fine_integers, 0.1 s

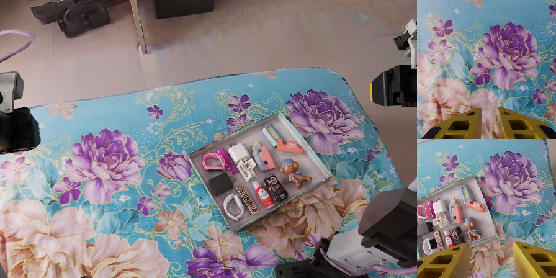R 255 -370 319, 50 15 -85, 0 -99 -17, 36. L 273 296 303, 43 3 -90, 3 -100 -1, 13. Camera -81 19 808, 51 -8 -86, -15 -99 0
25475,-36976,31915,-28742,663,-7772,3582,27294,29574,30254,-30418,-464,-6963,1256

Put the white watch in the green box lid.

25489,-36965,31900,-28741,655,-7769,3548,27631,29315,31299,-30305,-11,-7648,1248
